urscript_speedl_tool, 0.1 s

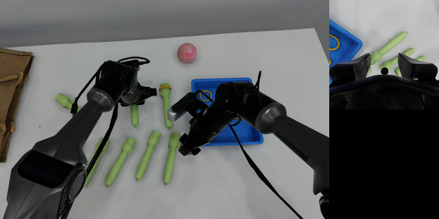R 71 638 170, -31 94 -16, -65 -33 -69, 53. L -89 701 323, 2 98 18, -99 4 -10, 17. Camera 747, 0 92 39, 100 0 0

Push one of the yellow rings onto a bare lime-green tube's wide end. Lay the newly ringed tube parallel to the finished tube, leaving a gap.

speedl(in_tool([0.009, -0.122, -0.004, 0.40, 0.13, 0.01]), a=5) # right
rq_move(123) # right
speedl(in_tool([0.010, 0.000, 0.048, 0.00, -0.03, 0.03]), a=5) # left
rq_move(255) # left
